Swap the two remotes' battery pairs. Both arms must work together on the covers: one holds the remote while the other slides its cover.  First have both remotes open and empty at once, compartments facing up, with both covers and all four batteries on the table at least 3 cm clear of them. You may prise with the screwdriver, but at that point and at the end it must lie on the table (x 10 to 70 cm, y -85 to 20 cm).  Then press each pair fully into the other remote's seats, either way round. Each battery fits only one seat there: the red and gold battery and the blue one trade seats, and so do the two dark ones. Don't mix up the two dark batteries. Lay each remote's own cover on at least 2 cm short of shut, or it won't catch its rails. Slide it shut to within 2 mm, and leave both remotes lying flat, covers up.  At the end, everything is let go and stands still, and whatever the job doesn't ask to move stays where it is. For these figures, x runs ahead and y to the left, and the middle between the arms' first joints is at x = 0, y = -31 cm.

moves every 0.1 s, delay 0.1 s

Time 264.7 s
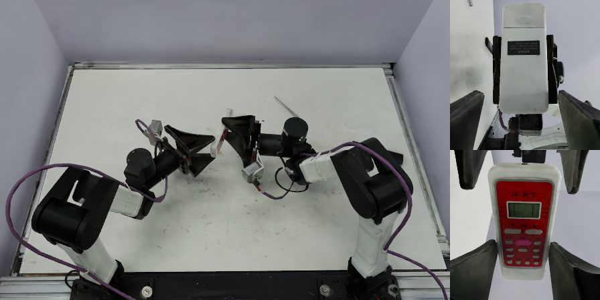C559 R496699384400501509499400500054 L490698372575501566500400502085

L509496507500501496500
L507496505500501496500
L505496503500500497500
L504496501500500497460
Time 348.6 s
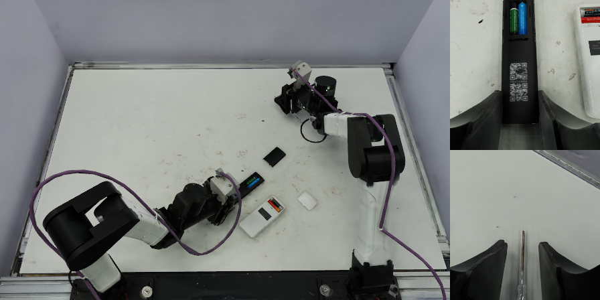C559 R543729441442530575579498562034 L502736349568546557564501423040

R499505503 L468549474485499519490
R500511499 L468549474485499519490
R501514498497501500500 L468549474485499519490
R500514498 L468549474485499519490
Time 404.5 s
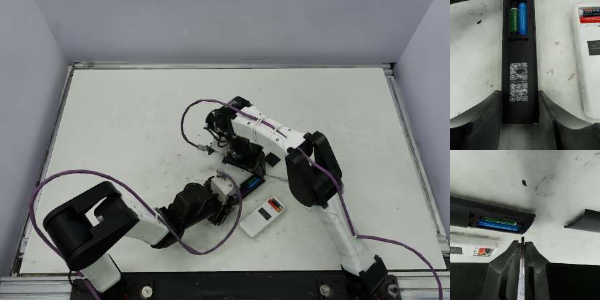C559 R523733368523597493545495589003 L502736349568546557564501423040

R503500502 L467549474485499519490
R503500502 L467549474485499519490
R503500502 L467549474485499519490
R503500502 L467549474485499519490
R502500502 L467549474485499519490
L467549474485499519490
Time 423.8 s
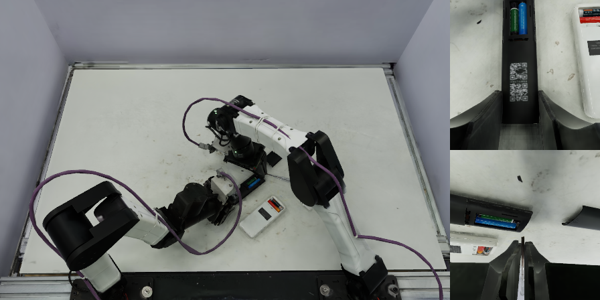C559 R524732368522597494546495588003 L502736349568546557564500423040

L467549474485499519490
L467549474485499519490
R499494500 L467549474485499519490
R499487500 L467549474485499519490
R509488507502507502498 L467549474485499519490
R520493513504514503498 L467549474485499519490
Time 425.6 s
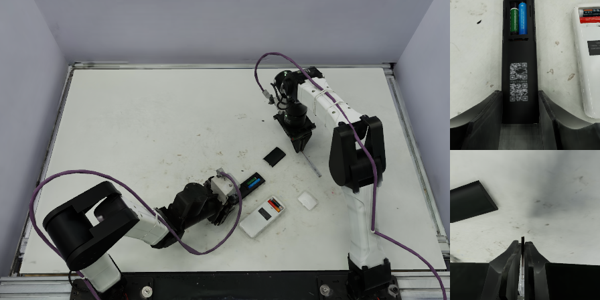C559 R554730391506600501593494536003 L502736349568546557564500423040

R513500519508518506498 L467549474485499519490
R511500518508517506498 L467549474485499519490
R508501517507515506498 L467549474485498519490
R509501518507515506498 L467549474485499519490
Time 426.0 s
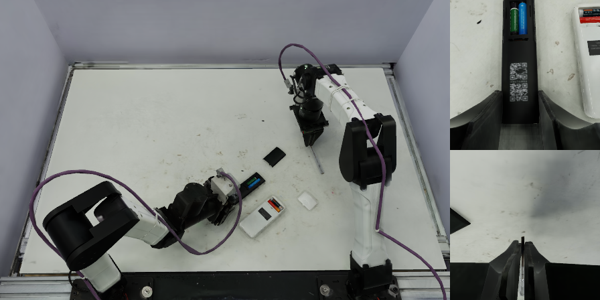C559 R560731395503600505598496521003 L502736349568546557564500423040

R508501516507513505498 L467549474485499519490
R505505513506510504498 L467549474485499519490
R499508510505506503498 L467549474485499519490
R496511507504504503498 L467549474485499519490
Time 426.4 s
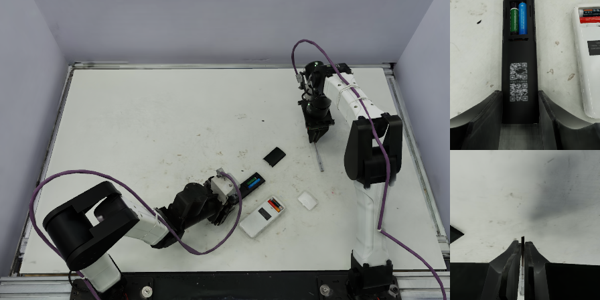C559 R564731399502600509599498510003 L502736349568546557564500423040

R496512505503504503498 L467549474485499519490
R497513505503504502498 L467549474485499519490
R498513505503504502498 L467549474485499519490
R498513505503503502498 L467549474485499519490
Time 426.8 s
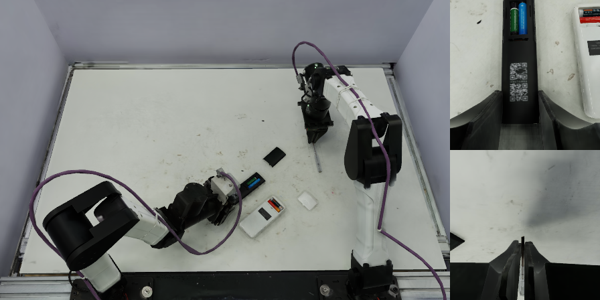C559 R563733399501600510600498509003 L502736349568546557564500423040

R499511504502503502498 L467549474485499519490
R499508504502503502498 L467549474485499519490
R498507504502503502498 L467549474485499519490
R498507503502502502498 L467549474485499519490
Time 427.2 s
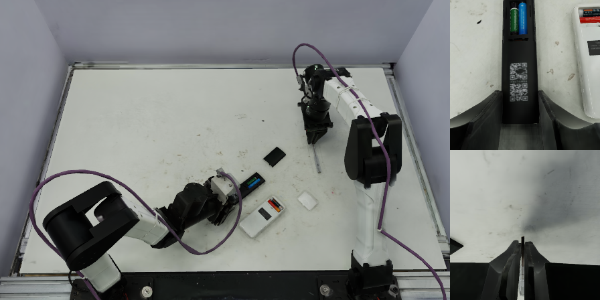C559 R564735399501599510600498508003 L502736349568546557564500423040

R498506503502502502498 L467549474485499519490
R498507502501502502498 L467549474485499519490
R498505502 L467549474485499519490
R498502503 L467549474485499519490
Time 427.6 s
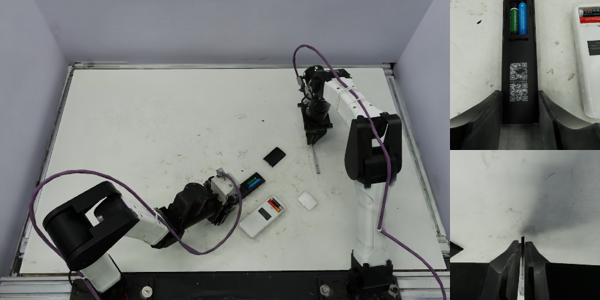C559 R563736399500599511600499507003 L502736349568546557564500423040

R499502502 L467549474485499519490
L467549474485499519490
L467549474485499519490
R500501498 L467549474485499519490
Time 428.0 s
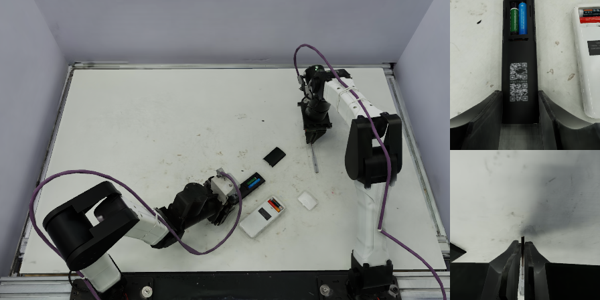C559 R563736400499599512600500506003 L502736349568546557564500423040

R501501498 L467549474485499519490
L467549474485499519490
L467549474485499519490
L467549474485499519490
R500503499 L467549474485499519490
R500506498498500499498 L467549474485499519490
R500509497 L467549474485499519490
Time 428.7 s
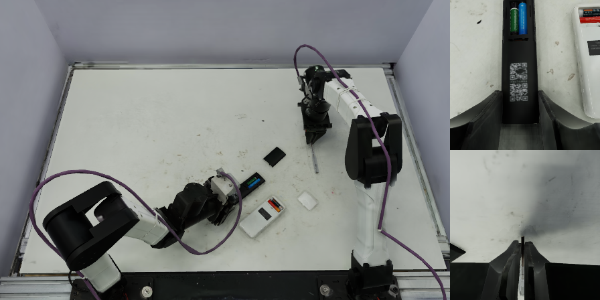C559 R563736400499599512600500506003 L502736349568546557564500423040

R501511498497500499498 L467549474485499519490
R500512497497500499498 L467549474485499519490
R500511498 L467549474485499519490
R500510498 L467549474485499519490
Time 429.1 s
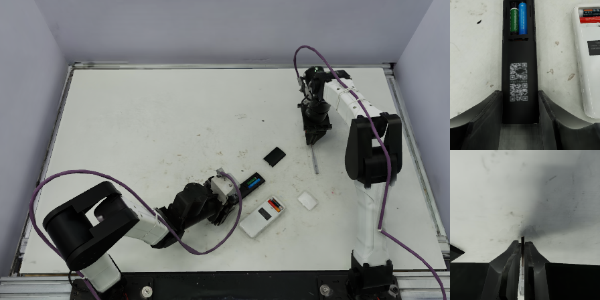C559 R563737400499599511600500506003 L502736349568546557564500423040

R500510499 L467549474485499519490
R500510498 L467549474485499519490
R500509499498500500532 L467549474485499519490
R500505500499500500532 L467549474485499519490
R499500501500500500527 L467549474485499519490
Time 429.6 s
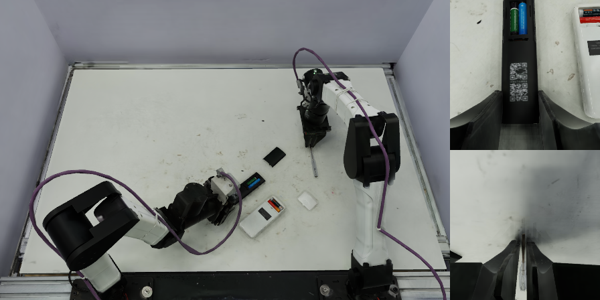C559 R563739399499600509600501505032 L502736349568546557564500423040

R501501501 L467549474485499519490
L467549474485499519490
L467549474485499519490
L467549474485499519490
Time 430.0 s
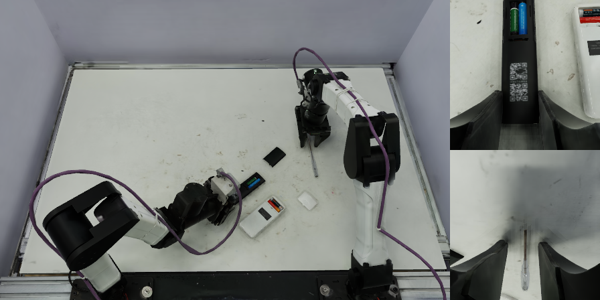C559 R563739399499600509600501505033 L502736349568546557564500423040

L467549474485499519490
L467549474485499519490
L467549474485499519490
L467549474485499519490
L467549474485499519490
L467549474485499519490
L467549474485499519490
L467549474485499519490
L467549474485499519490
L467549474485498519490
R500490500 L467549474485499519490
R500480500 L467549474485499519490
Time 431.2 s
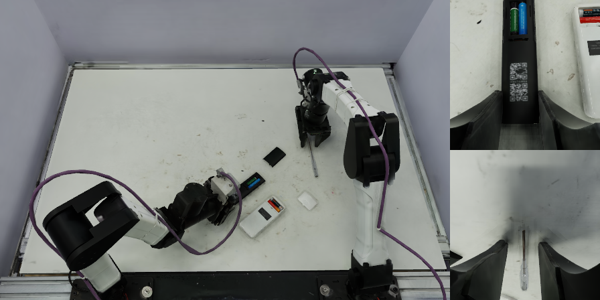C559 R563739399500600509600500505033 L502736349568546557564500423040

R499470500 L467549474485499519490
R498461499 L467549474485499519490
R497461498509499502500 L467549474485499519490
R498464495516498502500 L467549474485499519490
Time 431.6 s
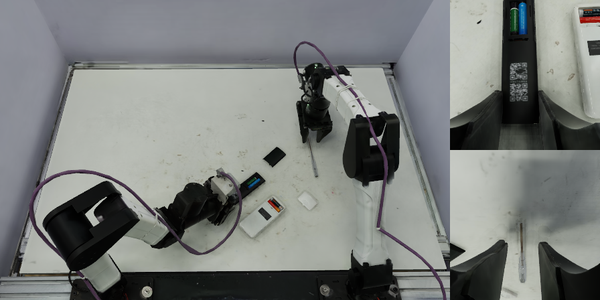C559 R564734401501599510600498505033 L502736349568546557564500423040

R497465493523498502500 L467549474485499519490
R496455504532497503500 L467549474485499519490
R494452517539497504500 L467549474485499519490
R492457521540496504500 L467549474485499519490
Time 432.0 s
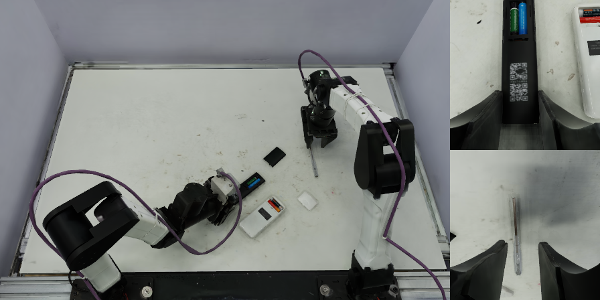C559 R566730395502597525600496505033 L502736349568546557564500423040

R491466521539496504500 L467549474485499519490
R491471520539496504500 L467549474485499519490
R491473520539497504500 L467549474485499519490
R491470521540497504500 L467549474485499519490
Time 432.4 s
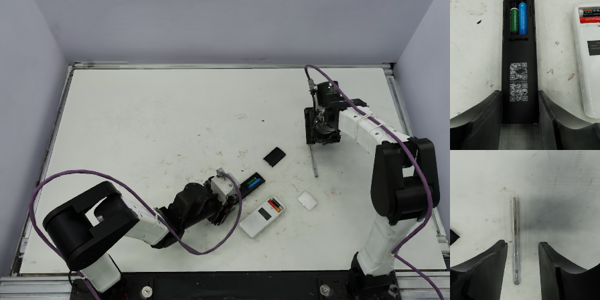C559 R566729394501587550600496505033 L502736349568546557564500423040

R490468524542497504500 L467549474485499519490
R490467524543497505500 L467549474485499519490
R490468523543497505500 L467549474485499519490
R491466523543498505500 L467549474485499519490
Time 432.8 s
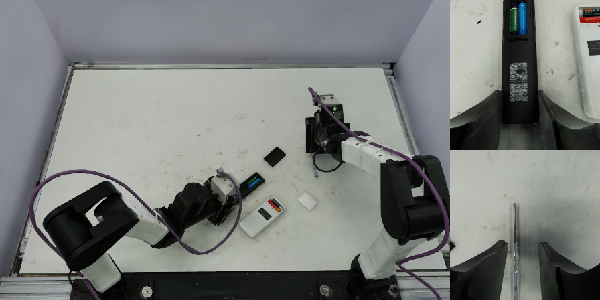C559 R566732394500570571600496504033 L502736349568546557564500423040

R490465524544498505500 L467549474485499519490
R490465523545498505500 L467549474485499519490
R490467522538498505500 L467549474485499519490
R491472519529498504500 L467549474485499519490
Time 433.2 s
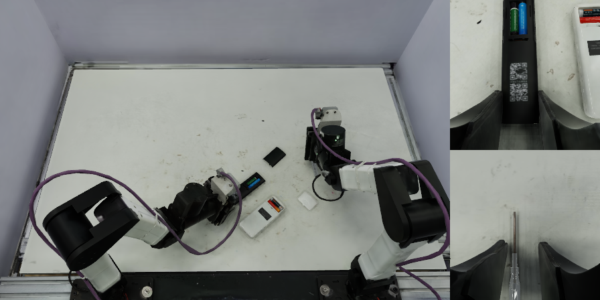C559 R566734395499548588600498502033 L502736349568546557564500423040

R491472517522497503500 L467549474485499519490
R491473513518497503500 L467549474485499519490
R492479509515497502500 L467549474485499519490
R493487505511497501500 L467549474485499519490
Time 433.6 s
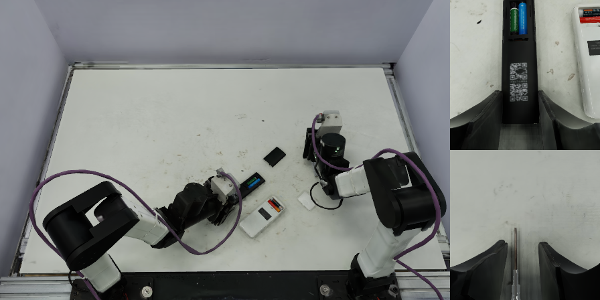C559 R566732399499537593600499502033 L502736349568546557564500423040

R493490503510497501500 L467549474485499519490
R492487502509496501500 L467549474485499519490
R492484502509496501500 L467549474485499519490
R492481502508496501500 L467549474485499519490
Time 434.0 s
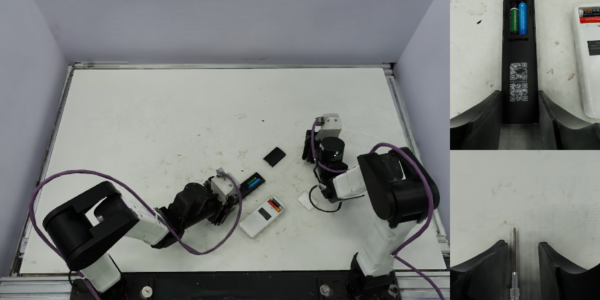C559 R566734399499535594600499501033 L502736349568546557564500423040

R492482502507496501500 L467549474485499519490
R492484501506496501500 L467549474485499519490
R492484501506496501500 L467549474485499519490
R493485501506496501500 L467549474485499519490
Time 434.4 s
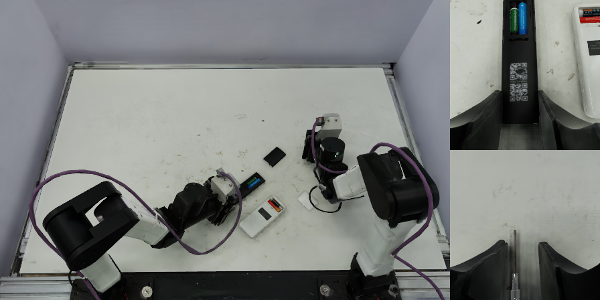C559 R565734399499533594600500502033 L502736349568546557564500423040

R493486502505497501500 L467549474485499519490
R495487502504497501500 L467549474485499519490
R496489502503498501500 L467549474485499519490
R498493501 L467549474485499519490
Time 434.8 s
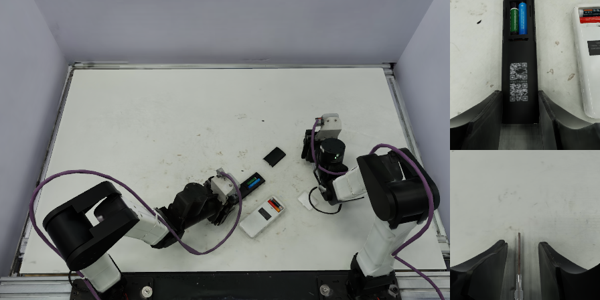C559 R564731400497529596600500504033 L502736349568546557564500423040

L467549474485499519490
R500503499 L467549474485499519490
R501504499 L467549474485499519490
R501504499 L467549474485499519490
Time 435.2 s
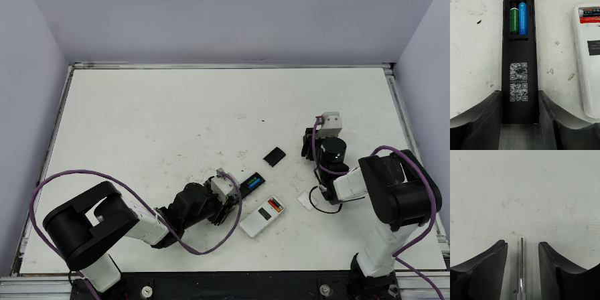C559 R564729400496528596600500505033 L502736349568546557564500423040

R501504499 L467549474485499519490
R501503499 L467549474485499519490
R501503499 L467549474485499519490
R501503500 L467549474485499519490
R501503500 L467549474485499519490
R501503499 L467549474485499519490
R501503500 L467549474485499519490
R501503500 L467549474485499519490
R501502500 L467549474485499519490
L467549474485499519490
L467549474485499519490
L467549474485499519490
L467549474485499519490
R498506500500499500500 L467549474485499519490
R497510500499497500500 L467549474485499519490
R497510500499497500500 L467549474485499519490
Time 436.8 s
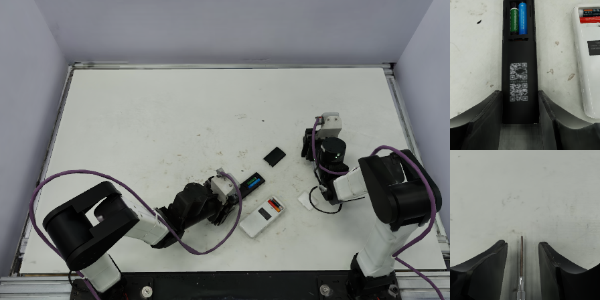C559 R564731399495530595600500505033 L502736349568546557564500423040

R498507500 L467549474485499519490
R499503501501498500500 L467549474485499519490
R500504501500499499500 L467549474485499519490
R501506500 L467549474485499519490
